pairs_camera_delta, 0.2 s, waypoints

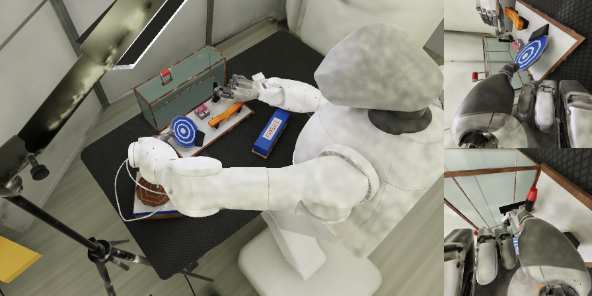R -6 -247 1255, -77 -33 54, 59 -7 81, 20, tips -38 -84 196, -37 -111 198, -18 -77 99, 1 -78 93, 19 -85 82. L -195 -46 1134, 63 -29 72, -65 31 70, 31, tips -48 78 197, -46 117 198, -21 74 101, -1 77 95, 18 83 84. Camera 1043, 0 -52 -86

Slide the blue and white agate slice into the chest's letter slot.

R: position x=+0 y=+0 z=+0 rotation rx=+0.0 ry=-0.2 rz=+0.0 grip=+14 thumb thumb_x=+0 thumb_y=+0 thumb_z=+0 index index_x=+0 index_y=+0 index_z=+0 | L: position x=+0 y=+0 z=+0 rotation rx=-0.1 ry=+0.1 rz=-0.1 grip=+2 thumb thumb_x=+0 thumb_y=+1 thumb_z=+0 index index_x=+0 index_y=-1 index_z=+0 ring ring_x=+0 ring_y=+0 ring_z=+0
